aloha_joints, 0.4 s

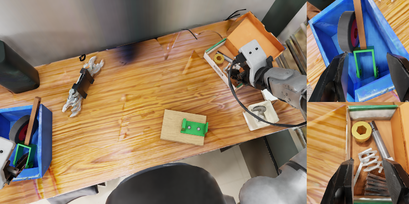R joints -77 -87 113 9 100 -2 13, 328 -293 51, 65 20 -73, 31 -95 1, 34. L joints -95 124 -108 -18 -58 15 -26, 245 306 104, 60 -20 -77, -57 -78 -24, 46. Camera 87 15 698, 30 -8 -95, -27 -96 0
[-1.652, 2.168, -1.882, -0.308, -1.021, 0.269, -0.455, 0.58, -1.348, -1.511, 1.975, 0.156, 1.739, -0.043, 0.228, 0.43]

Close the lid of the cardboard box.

[-1.678, 2.204, -1.762, -0.339, -1.009, 0.382, -0.537, 0.57, -1.270, -1.633, 1.967, -0.080, 1.817, -0.239, 0.026, 0.44]
